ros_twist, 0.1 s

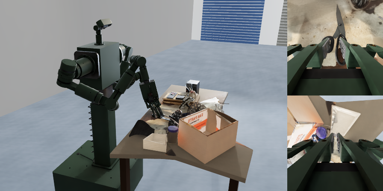R 507 -253 193, 23 10 -97, -90 -35 -26, 8. L 423 126 23, 55 -16 -82, -28 -96 0, 28. Camera 949 -1674 859, -32 88 -34, 94 34 0

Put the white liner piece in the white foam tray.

right_twist: {linear: {x: 0.051, y: -0.184, z: -0.373}, angular: {x: -0.22, y: 0.26, z: -0.38}}
right_gripper: {position: 0.000}
left_twist: {linear: {x: 0.000, y: 0.000, z: 0.000}, angular: {x: 0.00, y: 0.00, z: 0.00}}
left_gripper: {position: 0.016}
